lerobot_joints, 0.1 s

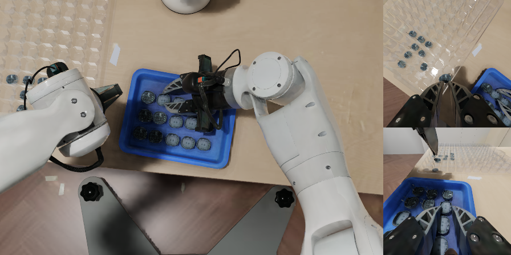R joints -41 -85 47 -32 -2 -3 66, 508 57 18, 0 77 -64, 100 1 0, 25. L joints 14 -45 7 -93 -150 3 71, 468 208 69, 24 14 -96, 53 -85 1, 8. Camera 296 19 869, 18 -1 -98, 5 -100 2
{"right_j1.pos": -41.3, "right_j2.pos": -84.8, "right_j3.pos": 47.1, "right_j4.pos": -32.2, "right_j5.pos": -2.1, "right_j6.pos": -3.2, "right_j7.pos": 66.2, "right_grip.pos": 30, "left_j1.pos": 14.0, "left_j2.pos": -44.5, "left_j3.pos": 7.5, "left_j4.pos": -93.1, "left_j5.pos": -150.2, "left_j6.pos": 2.7, "left_j7.pos": 71.1, "left_grip.pos": 10}

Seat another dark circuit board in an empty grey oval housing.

{"right_j1.pos": -41.3, "right_j2.pos": -84.8, "right_j3.pos": 47.1, "right_j4.pos": -32.2, "right_j5.pos": -2.1, "right_j6.pos": -3.2, "right_j7.pos": 66.2, "right_grip.pos": 25, "left_j1.pos": 12.5, "left_j2.pos": -47.5, "left_j3.pos": 9.4, "left_j4.pos": -92.8, "left_j5.pos": -144.8, "left_j6.pos": 16.2, "left_j7.pos": 64.8, "left_grip.pos": 5}
